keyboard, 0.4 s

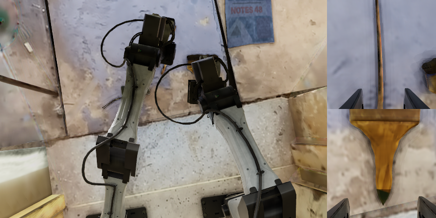R 119 865 152, 0 96 29, 100 1 -3, 61. L -2 884 286, 25 90 36, 95 -16 -27, 36. Camera 963, -1 99 10, 100 1 0

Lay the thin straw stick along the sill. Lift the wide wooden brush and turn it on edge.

R> a1 f42 w2 x9 L> d11 f43 w4 x9
